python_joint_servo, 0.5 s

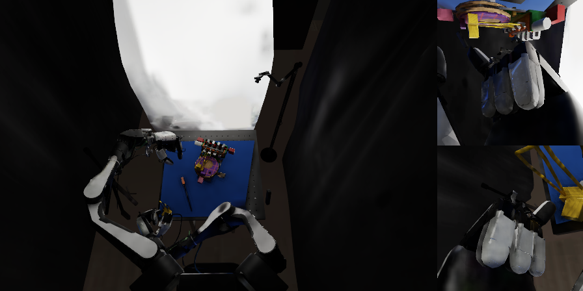R joints -38 -149 76 -110 -79 -40, 227 224 28, 45 -24 -86, -49 -87 -1, 33, tips 47 103 67, 49 45 72, 27 75 4, 40 74 -11, 54 71 -26. L joints 15 -64 103 -85 61 118, 439 166 155, -73 -62 -29, 65 -76 0, 30, tips 29 -103 72, 28 -50 74, 13 -73 13, 26 -76 -3, 41 -77 -14. Camera -139 -24 1206, 53 0 -85, 0 -100 0
right.servo_j([-0.664, -2.601, 1.329, -1.920, -1.381, -0.701])
right.gripper.move(0.033)
right.move_thumb(0.047, 0.103, 0.067)
right.move_index(0.049, 0.045, 0.072)
right.move_middle(0.027, 0.075, 0.004)
right.move_ring(0.040, 0.074, -0.011)
right.move_little(0.054, 0.071, -0.026)
left.servo_j([0.270, -1.117, 1.792, -1.489, 1.069, 2.060])
left.gripper.move(0.030)
left.move_thumb(0.029, -0.103, 0.072)
left.move_index(0.028, -0.050, 0.074)
left.move_middle(0.013, -0.073, 0.013)
left.move_ring(0.026, -0.076, -0.003)
left.move_little(0.041, -0.077, -0.014)

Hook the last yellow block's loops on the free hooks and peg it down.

right.servo_j([-0.697, -2.594, 1.368, -1.949, -1.342, -0.684])
right.gripper.move(0.039)
left.gripper.move(0.035)
left.move_thumb(0.030, -0.102, 0.072)
